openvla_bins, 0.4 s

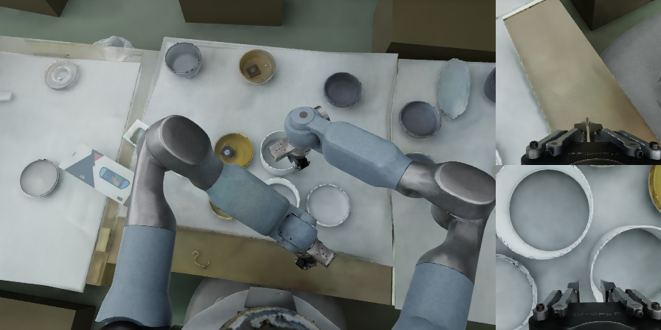R 149 1 1092, 5 31 95, -49 -82 29, 27. L 203 298 1025, 31 50 81, -65 73 -20, 6. Camera 1132, -5 -30 -95

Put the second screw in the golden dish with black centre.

169 129 122 128 128 128 70 122 120 128 128 127 125 0
